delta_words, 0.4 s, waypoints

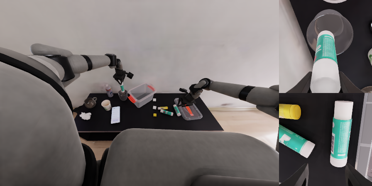R 336 524 368, -25 97 4, 96 25 10, 39. L -156 421 532, -4 100 1, -25 0 -97, 27. Base. Camera 623, 0 72 70, 100 0 0

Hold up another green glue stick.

R right 4 down 14 away 2 tipnear 2 cw 1 tipright 1 open 1 L right 0 tipaway 0 close 27 B500500499
